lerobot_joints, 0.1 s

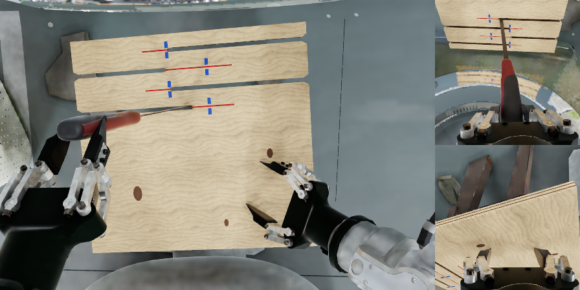R joints -150 -36 64 104 -118 -8 4, 371 -121 222, 23 63 -74, -94 33 -1, 65. L joints -43 -58 79 -122 36 16 75, 486 24 489, 65 -7 -76, -3 99 -12, 31. Camera 529 -159 954, -13 13 -98, -4 -99 -12
{"right_j1.pos": -149.7, "right_j2.pos": -36.4, "right_j3.pos": 63.5, "right_j4.pos": 104.0, "right_j5.pos": -118.4, "right_j6.pos": -8.2, "right_j7.pos": 3.7, "right_grip.pos": 67, "left_j1.pos": -43.3, "left_j2.pos": -58.3, "left_j3.pos": 79.0, "left_j4.pos": -122.3, "left_j5.pos": 36.0, "left_j6.pos": 15.7, "left_j7.pos": 74.9, "left_grip.pos": 32}

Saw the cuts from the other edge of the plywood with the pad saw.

{"right_j1.pos": -149.8, "right_j2.pos": -36.5, "right_j3.pos": 63.2, "right_j4.pos": 103.7, "right_j5.pos": -118.4, "right_j6.pos": -7.6, "right_j7.pos": 3.5, "right_grip.pos": 67, "left_j1.pos": -41.6, "left_j2.pos": -61.8, "left_j3.pos": 84.0, "left_j4.pos": -120.5, "left_j5.pos": 38.0, "left_j6.pos": 19.8, "left_j7.pos": 71.9, "left_grip.pos": 0}
